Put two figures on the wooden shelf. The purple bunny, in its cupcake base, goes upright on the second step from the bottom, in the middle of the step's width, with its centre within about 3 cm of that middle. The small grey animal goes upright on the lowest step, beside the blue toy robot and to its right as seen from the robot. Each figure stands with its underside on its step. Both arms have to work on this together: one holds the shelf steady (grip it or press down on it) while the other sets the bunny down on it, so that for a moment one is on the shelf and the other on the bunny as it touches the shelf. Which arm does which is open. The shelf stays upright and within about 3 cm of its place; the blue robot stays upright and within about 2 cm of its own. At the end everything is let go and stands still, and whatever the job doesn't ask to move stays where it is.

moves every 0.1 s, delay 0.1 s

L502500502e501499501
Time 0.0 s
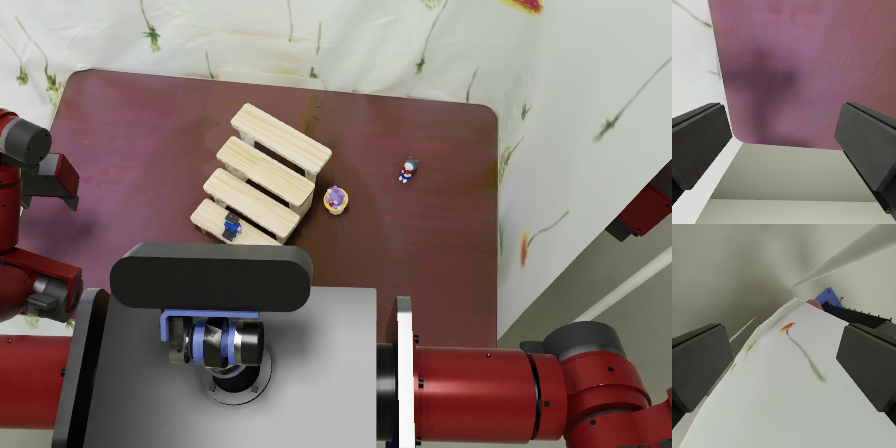C566 R600697342499600500431499428078e634644288 L365767379497600501600503496078e362746335

L508500509501498499500e502497504
L517500519501496497500e504493509
L525499526501495496500e507489513
L533498532502493495500e509487516
L541498536502491494500e511483518
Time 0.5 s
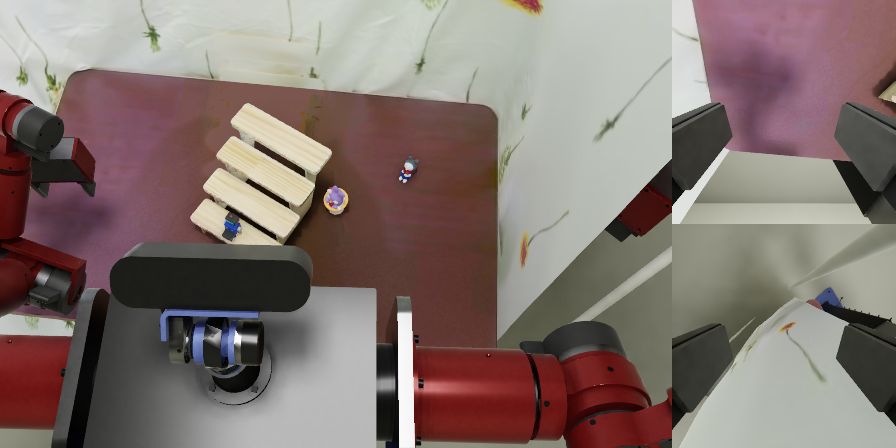C566 R600697342499600500431499428078e634644288 L374767387502600503600498503078e365743339

L546497537502490494500e512480520
L550495538501488493500e514477521
L552494536500487492500e515474521
L555492534499485492500e516471521
L554492531498483493500e516469520
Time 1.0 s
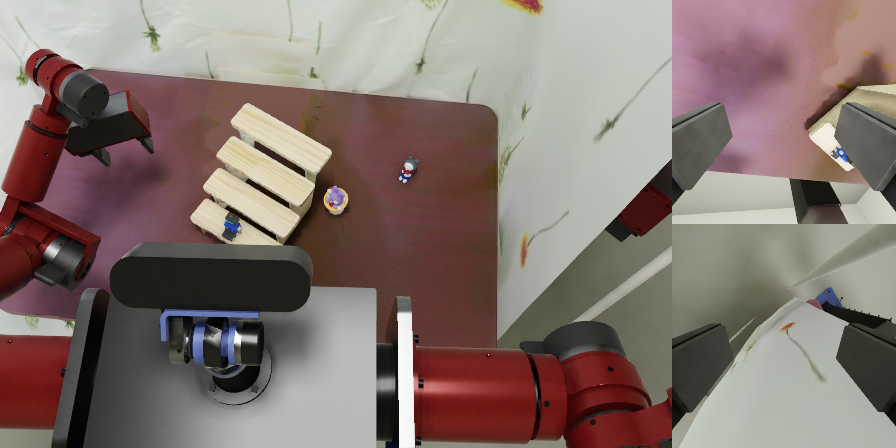C566 R600697342499600500431499428078e634644288 L401766406515599506595484526078e372732348

L551491529498483493500e516468518
L547491526498482493500e515468516
L542491524498480494500e515469513
L536491522498480495500e515469511
L530491519498482495500e513471509
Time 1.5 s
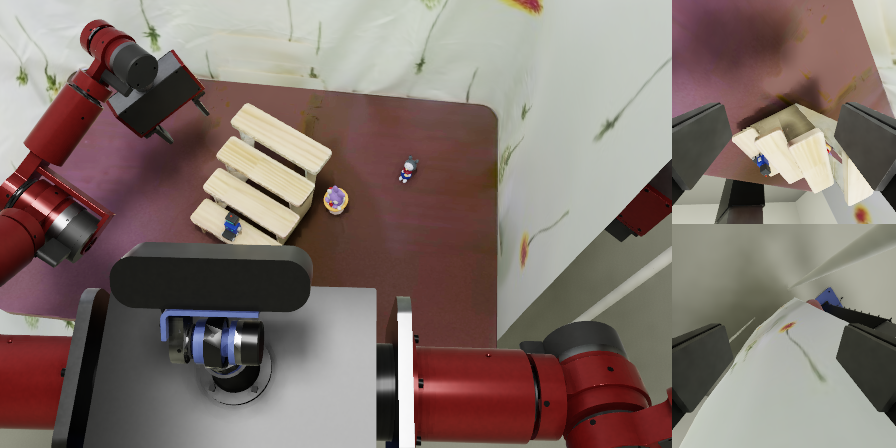C566 R600697342499600500431499428078e634644288 L427762420525596509577474559078e380716357

L524491518498483495500e512473507
L518492516499484496500e511477505
L513493512499487497500e508481503
L508495509499491498500e506485502
L504496506500495499500e504491501
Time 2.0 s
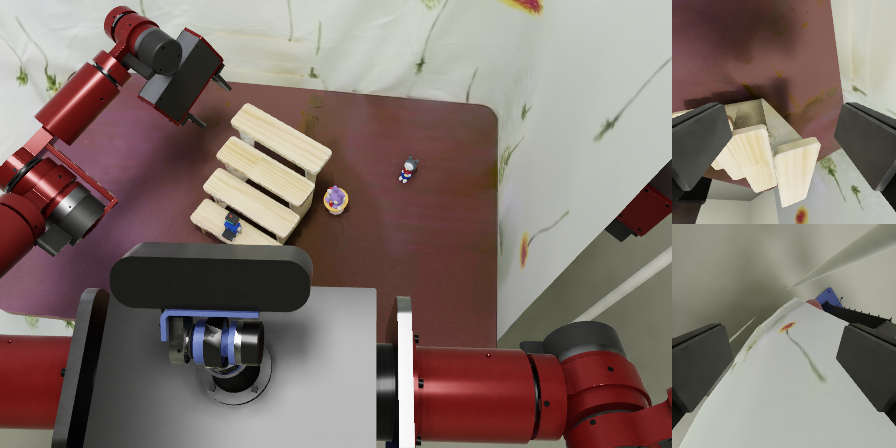C566 R600697342499600500431499428078e634644288 L438759428530594514554471579078e385704359

L502498502e502497500
hold
hold
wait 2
L519510493e512504497
L555526479e532512491
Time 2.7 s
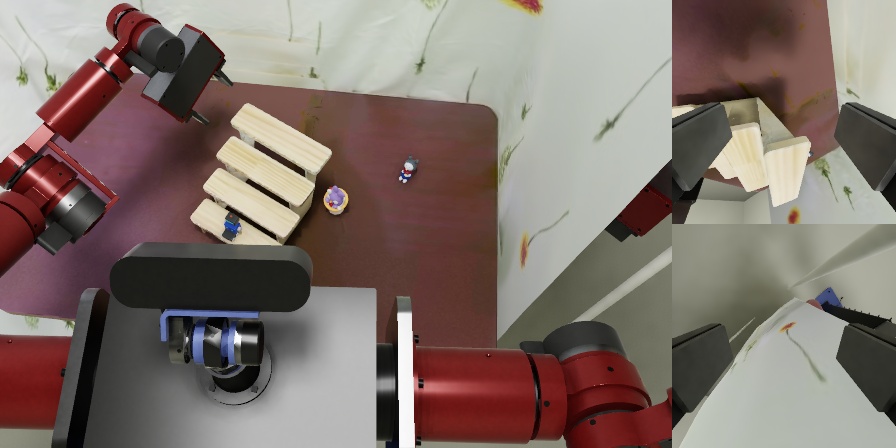C566 R600697342499600500431499428078e634644288 L440759429530594515551471581078e387703359

L565527473e537512489
L535513482e520505493
L508503495
hold
hold
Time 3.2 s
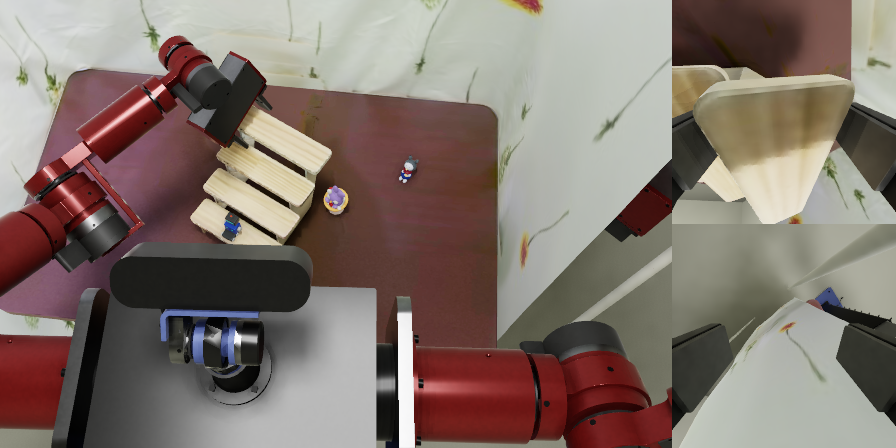C566 R600697342499600500431499428078e634644288 L458766421530594515551471581078e396707356

hold
L500499500500500500494
L500499500500499500494
L500500500500499500488
L500501500500500500488
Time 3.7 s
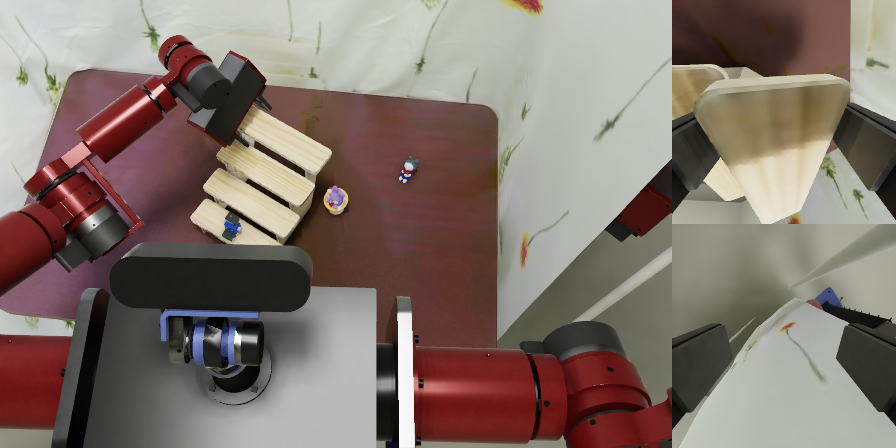C566 R600697342499600500431499428078e634644288 L458766421530594515551471581070e396706356

L500500500500500500488
L500500500500500500488
L500500500500500500494
L500500500500500500494
L500500500500500500494
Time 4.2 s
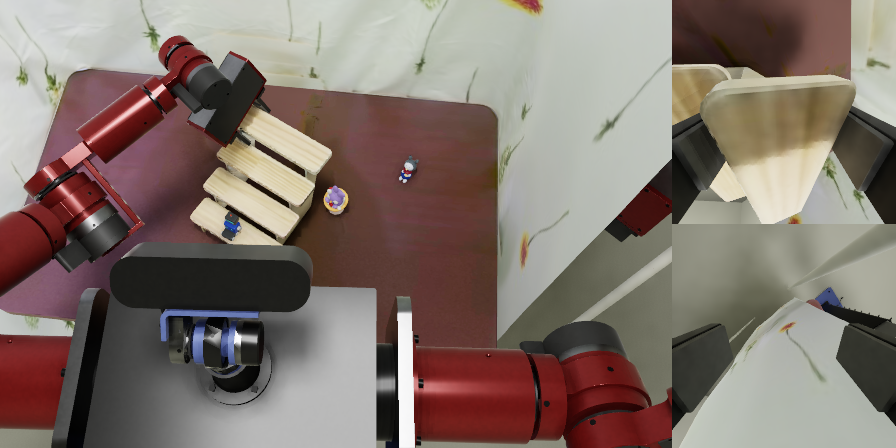C566 R600697342499600500431499428078e635644288 L458766421530594515551471581064e396707356

L500500500500500500504
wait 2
R500506503500500503500e503504501
R501521512499501511500e511516503
R505541521497503520500e519531503
R513559525497508525500e524543499
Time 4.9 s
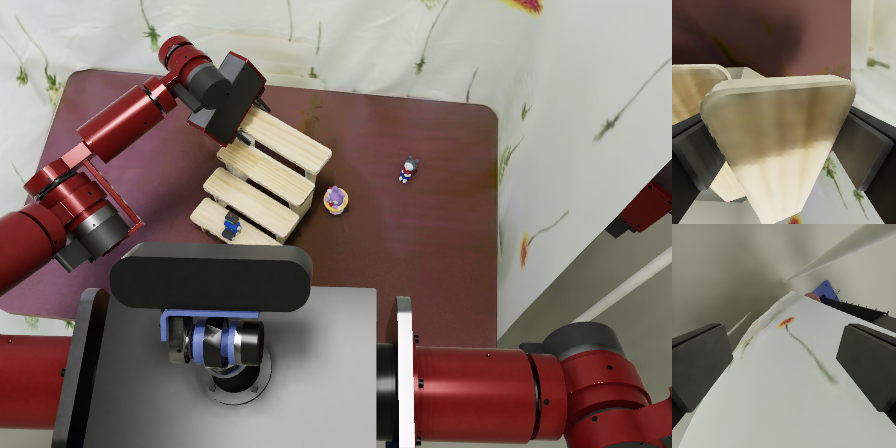C566 R600703346487599500431491428078e638649287 L458766421530594515551471581064e396707356

R525574522499513526500e525550490
R538584513500518523500e522551479
R549587499499521516500e516545472
R552582485499521509500e510535469
R547567477498518504500e505523471
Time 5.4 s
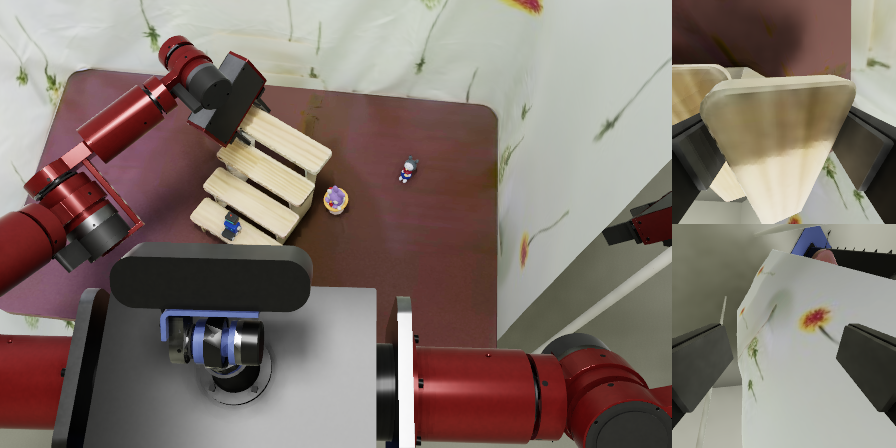C566 R618742353453587512422465448078e648671280 L458766421530594515551471581064e396707356

R531541480498511501500e502513482
R512516490499504500500e500505492
R502503498
hold
hold
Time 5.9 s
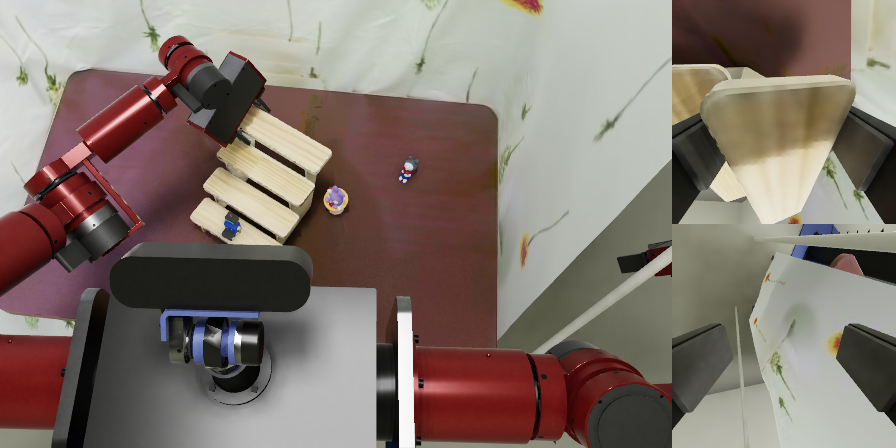C566 R629757347453587518417463459078e649678271 L458766421530594515551471581064e396707356

hold
R501506494e500502496
R505521480499499497500e500506486
R507539460498498495500e499513472
R501555441498496495500e497521458
R489567425498494495500e492527448
R468567426502490497500e485535443
